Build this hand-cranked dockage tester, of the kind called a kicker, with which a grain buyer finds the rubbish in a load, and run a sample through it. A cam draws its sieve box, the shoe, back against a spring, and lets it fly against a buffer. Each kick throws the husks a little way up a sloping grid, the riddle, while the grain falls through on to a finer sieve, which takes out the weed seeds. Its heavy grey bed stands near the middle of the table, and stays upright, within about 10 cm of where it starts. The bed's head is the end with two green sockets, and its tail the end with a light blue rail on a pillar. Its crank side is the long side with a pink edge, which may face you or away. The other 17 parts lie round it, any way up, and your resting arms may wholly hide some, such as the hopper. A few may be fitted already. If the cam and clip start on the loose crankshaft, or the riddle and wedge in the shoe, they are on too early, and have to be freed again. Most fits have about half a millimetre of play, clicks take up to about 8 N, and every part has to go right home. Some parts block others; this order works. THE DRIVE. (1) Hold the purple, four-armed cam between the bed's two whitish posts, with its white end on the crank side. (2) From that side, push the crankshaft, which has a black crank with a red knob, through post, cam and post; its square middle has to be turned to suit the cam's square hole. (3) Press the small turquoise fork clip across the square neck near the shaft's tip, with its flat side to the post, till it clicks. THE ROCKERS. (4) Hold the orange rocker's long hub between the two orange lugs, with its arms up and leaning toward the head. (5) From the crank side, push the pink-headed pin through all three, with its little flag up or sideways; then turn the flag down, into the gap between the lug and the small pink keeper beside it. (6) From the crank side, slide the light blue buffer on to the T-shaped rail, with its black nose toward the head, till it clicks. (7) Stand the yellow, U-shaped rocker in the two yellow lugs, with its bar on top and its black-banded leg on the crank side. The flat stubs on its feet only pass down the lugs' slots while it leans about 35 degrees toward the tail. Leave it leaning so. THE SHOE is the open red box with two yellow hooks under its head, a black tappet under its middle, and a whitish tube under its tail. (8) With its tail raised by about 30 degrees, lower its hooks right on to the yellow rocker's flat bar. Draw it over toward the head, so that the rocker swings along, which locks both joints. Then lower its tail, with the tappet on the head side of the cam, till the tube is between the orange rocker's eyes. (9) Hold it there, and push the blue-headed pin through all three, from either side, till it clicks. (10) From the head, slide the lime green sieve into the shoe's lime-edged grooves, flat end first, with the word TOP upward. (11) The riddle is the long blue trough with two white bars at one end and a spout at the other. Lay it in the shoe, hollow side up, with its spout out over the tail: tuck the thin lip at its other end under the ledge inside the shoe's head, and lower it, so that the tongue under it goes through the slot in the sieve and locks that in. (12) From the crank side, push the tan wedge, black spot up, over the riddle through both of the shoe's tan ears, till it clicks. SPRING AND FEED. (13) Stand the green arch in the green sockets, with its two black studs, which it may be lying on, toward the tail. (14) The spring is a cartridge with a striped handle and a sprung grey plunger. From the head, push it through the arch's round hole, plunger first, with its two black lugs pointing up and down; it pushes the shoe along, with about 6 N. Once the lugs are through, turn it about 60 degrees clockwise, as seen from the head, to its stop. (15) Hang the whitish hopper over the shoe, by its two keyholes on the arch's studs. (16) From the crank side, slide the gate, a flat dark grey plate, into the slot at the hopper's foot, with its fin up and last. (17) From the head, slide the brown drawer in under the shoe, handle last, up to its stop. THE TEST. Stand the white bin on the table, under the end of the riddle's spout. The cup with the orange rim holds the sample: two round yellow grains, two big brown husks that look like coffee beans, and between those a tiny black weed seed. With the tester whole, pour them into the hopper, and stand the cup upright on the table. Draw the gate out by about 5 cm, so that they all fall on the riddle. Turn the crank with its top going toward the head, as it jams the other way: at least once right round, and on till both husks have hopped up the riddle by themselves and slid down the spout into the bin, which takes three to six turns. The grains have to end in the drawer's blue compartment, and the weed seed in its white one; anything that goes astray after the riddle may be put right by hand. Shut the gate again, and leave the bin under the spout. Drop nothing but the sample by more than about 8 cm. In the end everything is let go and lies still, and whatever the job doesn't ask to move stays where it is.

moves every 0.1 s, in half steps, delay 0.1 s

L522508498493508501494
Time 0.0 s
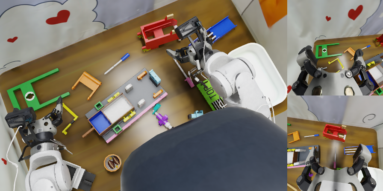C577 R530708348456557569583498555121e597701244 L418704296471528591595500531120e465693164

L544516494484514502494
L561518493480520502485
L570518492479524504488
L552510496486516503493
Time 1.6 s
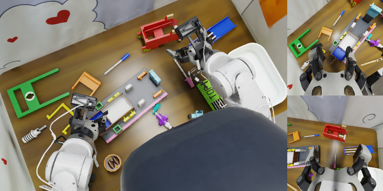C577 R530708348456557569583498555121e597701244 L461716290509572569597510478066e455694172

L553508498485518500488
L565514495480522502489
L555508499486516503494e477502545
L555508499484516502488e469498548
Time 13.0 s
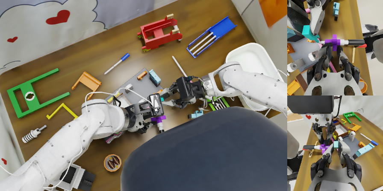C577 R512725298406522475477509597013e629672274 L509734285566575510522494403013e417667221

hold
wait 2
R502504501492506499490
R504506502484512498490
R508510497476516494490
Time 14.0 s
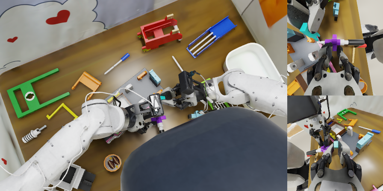C577 R513726299403522488496533594013e632669272 L509734285566575510522494403013e417667221

R510512496471522492490
R509512493471520492490
R510512496470520494490
R510512496470520494490
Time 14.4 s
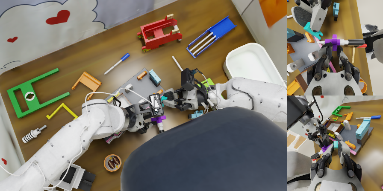C577 R515728299403526499513552584013e635667271 L509734285566575510522494403013e417667221

R511514494471520492490
R509512495471522492490
R509512495471522492490
R509510495470520494490
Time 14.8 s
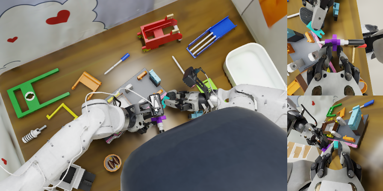C577 R517731300406532509529568567013e637664270 L509734285566575510522494403013e417667221

R510510496470520494490
R510510498471520492490
R510510498471520492490
R509508499472522495490
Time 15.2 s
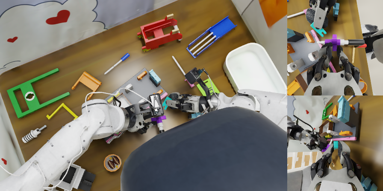C577 R519733299409539515541578548013e638662269 L509734285566575510522494403013e417667221

R509508499472522495490
R509508499471522492490
R508508501473522493490
R506506500472522495490
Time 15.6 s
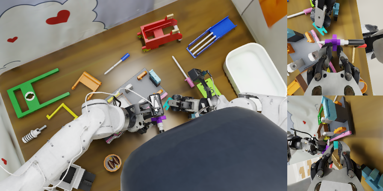C577 R521735300414548520551583522013e639661269 L509734285566575510522494403013e417667221

R509508499472522495490
R508508501472520495490
R508510501473520493490
R507508503473522493490
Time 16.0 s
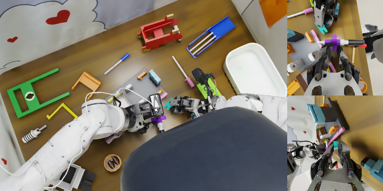C577 R522737300420556522557582495013e639661268 L509734285566575510522494403013e417667221

R504506500472522495490
R506506500472522495490
R506506502472522495490
R506506502472522495490
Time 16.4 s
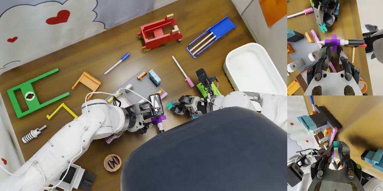C577 R525740300428566521558574465013e639662268 L509734285566575510522494403013e417667221

R506508502472522495490
R507508503473522493490e495520487
R507508503473522493490e494524484
R506506502472524495490
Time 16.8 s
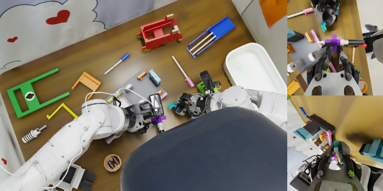C577 R527742300435575517554560441013e638664267 L509734285566575510522494403013e417667221

R507508503472524495490
R507508505473522493490
R507510505473522493490
R505506509474524496490
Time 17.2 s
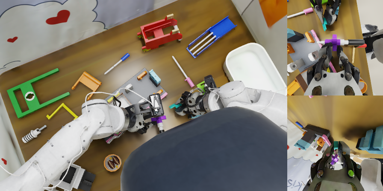C577 R529744299442581510545542421013e636669265 L509734285566575510522494403013e417667221

R508508508473524493490
R508508508473522493490
R506508507472522495490
R508510508474524494490
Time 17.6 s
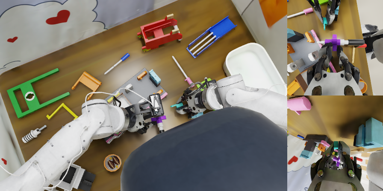C577 R530746300447585501532521408013e634673264 L509734285566575510522494403013e417667221

R508510508474524494490
R504514506480516496490
R502518510488510497490
R502516505492508499490e494502510
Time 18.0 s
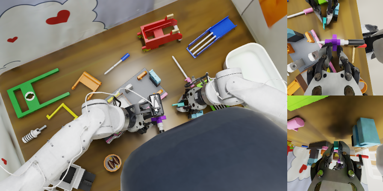C577 R532749300450586493520504402013e631676265 L509734285566575510522494403013e417667221

R502512501494504498490e498496510
R502512501
R501512503
R499514502
